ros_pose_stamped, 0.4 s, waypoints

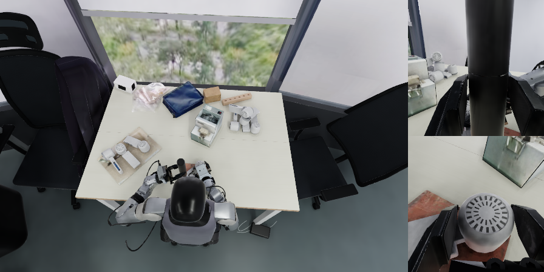R 278 -21 56, 86 33 -39, 41 -90 16, 55. L 207 57 165, 37 -90 24, -93 -38 0, 36. Camera -177 -44 1176, 49 1 -87, 6 -100 2
right_pose: {position: {x: 0.2783, y: -0.0212, z: 0.0556}, orientation: {x: -0.803, y: -0.223, z: -0.551, w: 0.052}}
right_gripper: {position: 0.0550}
left_pose: {position: {x: 0.2067, y: 0.0573, z: 0.1646}, orientation: {x: 0.513, y: -0.344, z: 0.652, w: 0.440}}
left_gripper: {position: 0.0362}

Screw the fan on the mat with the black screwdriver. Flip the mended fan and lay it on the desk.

right_pose: {position: {x: 0.2790, y: -0.0219, z: 0.0617}, orientation: {x: -0.803, y: -0.224, z: -0.550, w: 0.051}}
right_gripper: {position: 0.0145}
left_pose: {position: {x: 0.2496, y: 0.0808, z: 0.1811}, orientation: {x: 0.574, y: -0.449, z: 0.571, w: 0.379}}
left_gripper: {position: 0.0000}
